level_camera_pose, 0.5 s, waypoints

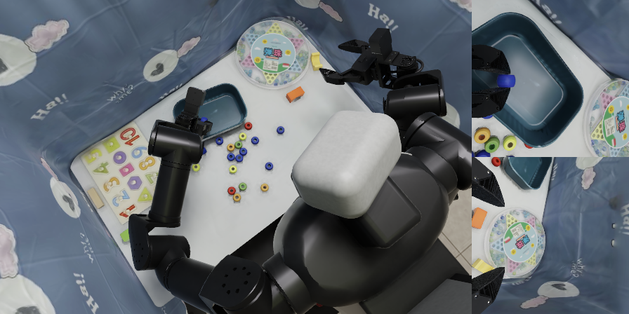R 278 910 531, -62 57 54, 64 -4 77, 92. L -112 1078 384, 17 87 47, 94 -1 -34, 20. Camera 1157, 0 97 23, 100 0 0
R569727383438557554564496577092 L472769346517587547594499466020

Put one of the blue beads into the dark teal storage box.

L470783353518588545593500464007
